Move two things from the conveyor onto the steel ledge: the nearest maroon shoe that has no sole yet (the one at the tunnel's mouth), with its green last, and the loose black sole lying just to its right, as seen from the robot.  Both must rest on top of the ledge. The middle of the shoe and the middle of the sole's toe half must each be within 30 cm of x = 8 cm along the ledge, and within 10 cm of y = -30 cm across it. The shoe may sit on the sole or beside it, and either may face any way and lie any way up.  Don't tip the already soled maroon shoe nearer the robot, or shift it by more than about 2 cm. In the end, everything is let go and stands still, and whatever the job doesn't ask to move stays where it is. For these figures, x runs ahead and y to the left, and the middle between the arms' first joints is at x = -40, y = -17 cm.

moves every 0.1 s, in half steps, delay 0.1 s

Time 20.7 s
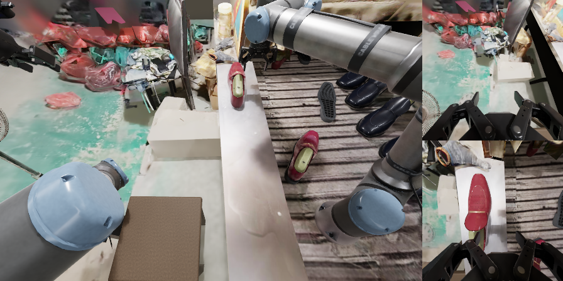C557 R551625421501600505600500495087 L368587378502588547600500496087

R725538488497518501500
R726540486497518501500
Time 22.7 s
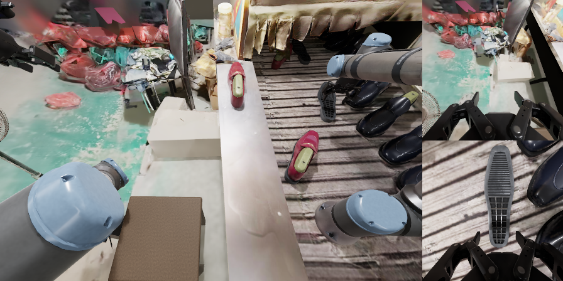C557 R656672417500600499595500468087 L368587378502588547600500496087

R505514498
R503508499
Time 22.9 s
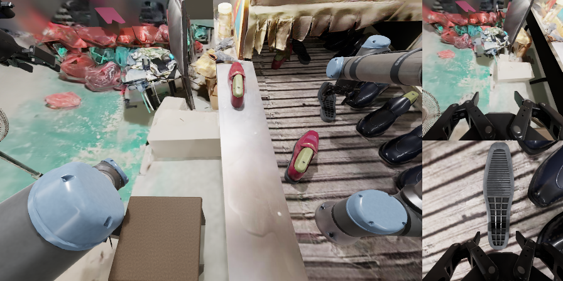C557 R656674417500600499595500468087 L368587378502588547600500496087

R501504498
hold
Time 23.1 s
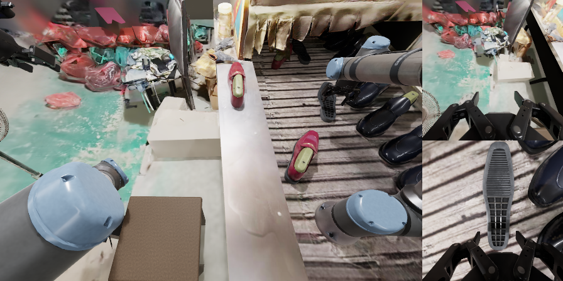C557 R657674417500600499595500468087 L368587378502588547600500496087

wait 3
R502512496
R502522496
R502542494500502500500
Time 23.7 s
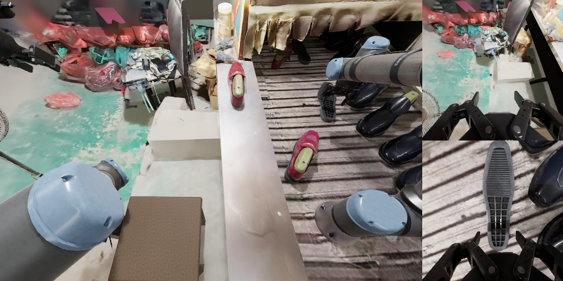C557 R657675417500600499595500468087 L368587378502588547600500496087

R503562493
R503572493
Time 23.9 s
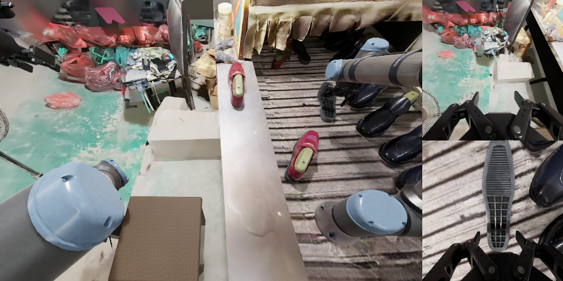C557 R657677416500600499595500468087 L368587378502588547600500496087

R502576494
R503566497
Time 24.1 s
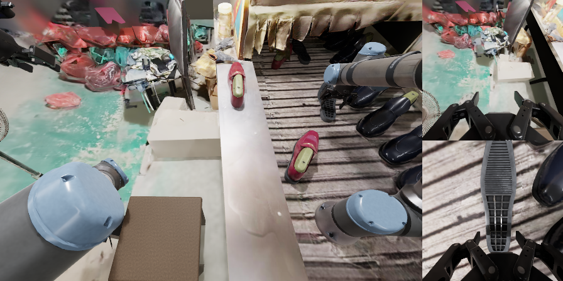C557 R657681416500600499595500467087 L368587378502588547600500496087

R503554499
R503536499
